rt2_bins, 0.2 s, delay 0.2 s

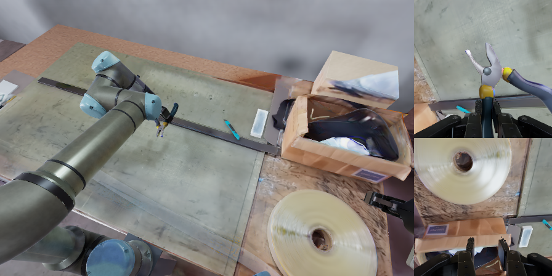R 386 -304 431, 49 6 -87, -3 100 5, 34. L 512 369 253, 20 -44 -87, 29 88 -38, 17. Camera 106 10 905, 49 22 -84, 41 -91 0

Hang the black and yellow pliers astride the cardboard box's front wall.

0 150 164 126 148 126 139 155 143 89 141 107 140 153 254
